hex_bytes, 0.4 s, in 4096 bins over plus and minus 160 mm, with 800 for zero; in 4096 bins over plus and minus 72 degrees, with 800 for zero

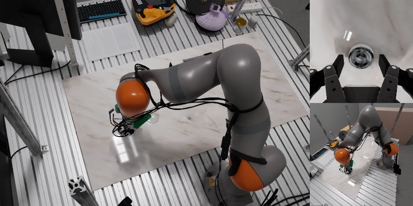R 28 1323 489, 1 100 0, -72 1 -69, 68. Camera 1348, 10 90 43, 99 -11 0

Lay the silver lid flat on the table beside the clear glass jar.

8077FE41D8008008003BD
